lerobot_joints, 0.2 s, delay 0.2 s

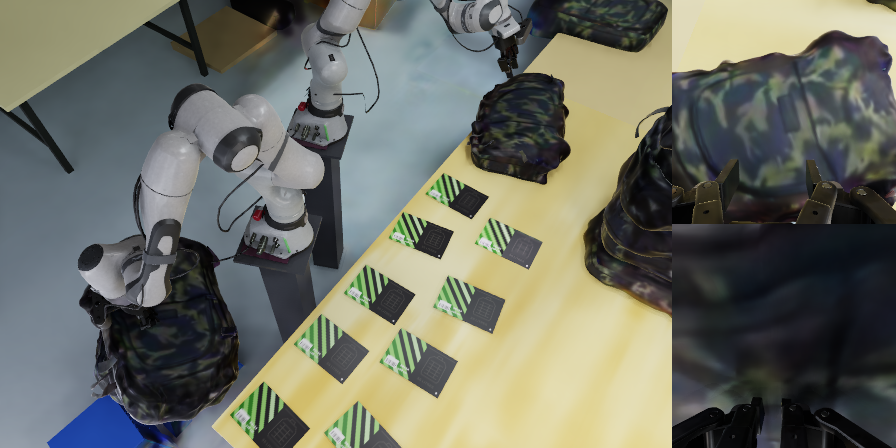R joints -90 18 -36 -136 22 143 2, -285 -641 210, 8 4 -100, -56 83 -1, 16. L joints 32 30 -2 -106 -38 151 76, 642 578 276, 44 -11 -89, -26 -97 -1, 59. Camera 411 -1104 1517, -17 56 -81, 97 24 -4
{"right_j1.pos": -89.8, "right_j2.pos": 17.6, "right_j3.pos": -36.1, "right_j4.pos": -135.6, "right_j5.pos": 21.6, "right_j6.pos": 143.0, "right_j7.pos": 2.4, "right_grip.pos": 19, "left_j1.pos": 31.7, "left_j2.pos": 30.2, "left_j3.pos": -2.2, "left_j4.pos": -106.0, "left_j5.pos": -38.0, "left_j6.pos": 150.8, "left_j7.pos": 76.0, "left_grip.pos": 67}

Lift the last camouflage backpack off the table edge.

{"right_j1.pos": -109.9, "right_j2.pos": 36.1, "right_j3.pos": -31.6, "right_j4.pos": -122.6, "right_j5.pos": 34.4, "right_j6.pos": 143.9, "right_j7.pos": -14.4, "right_grip.pos": 0, "left_j1.pos": 31.7, "left_j2.pos": 33.1, "left_j3.pos": -2.4, "left_j4.pos": -106.0, "left_j5.pos": -38.2, "left_j6.pos": 151.8, "left_j7.pos": 77.9, "left_grip.pos": 67}
